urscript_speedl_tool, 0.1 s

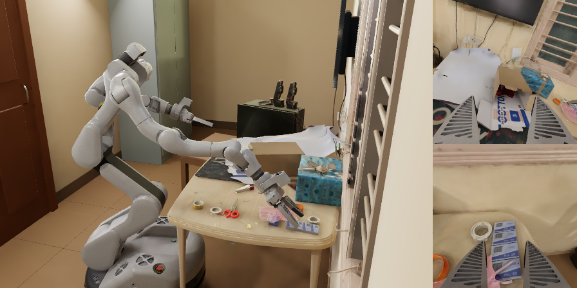R 343 853 1418, 67 68 -30, -40 0 -92, 79. L -28 648 2096, 94 32 -11, -1 -30 -95, 119. Camera 894, 0 34 94, 100 0 0

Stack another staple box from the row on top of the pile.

speedl(in_tool([-0.026, 0.004, 0.018, -0.01, -0.03, 0.01]), a=5) # right
rq_move(97) # right
speedl(in_tool([0.000, 0.000, 0.000, 0.00, 0.00, 0.00]), a=5) # left
rq_move(3) # left
